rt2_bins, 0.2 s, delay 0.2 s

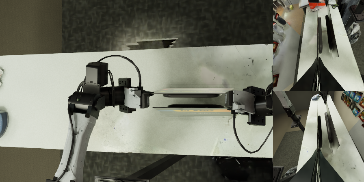R 298 -126 184, -9 82 -57, 99 0 -15, 3. L 341 122 190, 8 -71 -70, -99 0 -12, 2. Camera 310 -209 1321, 3 31 -95, 1 -95 -31

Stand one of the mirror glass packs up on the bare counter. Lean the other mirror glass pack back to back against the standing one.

0 129 128 127 128 128 128 255 127 128 127 128 128 128 255
